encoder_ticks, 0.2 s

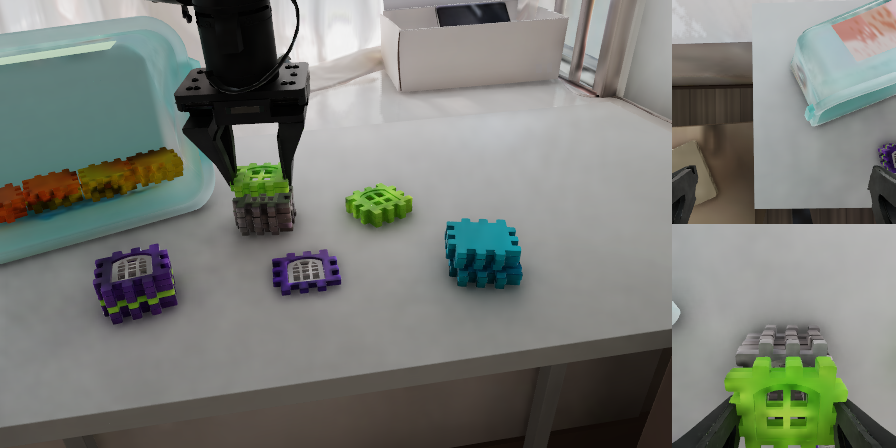R joints 48 142 125 -71 4 54, 337 43 54, 8 -3 -100, -11 -99 2, 45. L joints 14 74 90 -79 5 11, 272 363 313, 47 3 -88, 3 -100 -1, 90. Camera -101 6 251, 86 -6 -51, -9 -99 -4
2589,3663,3466,1242,2095,2664,45,2203,2889,3072,1153,2104,2172,90

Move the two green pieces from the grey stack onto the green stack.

2563,3583,3404,1234,2089,2536,35,2203,2889,3072,1153,2104,2172,90
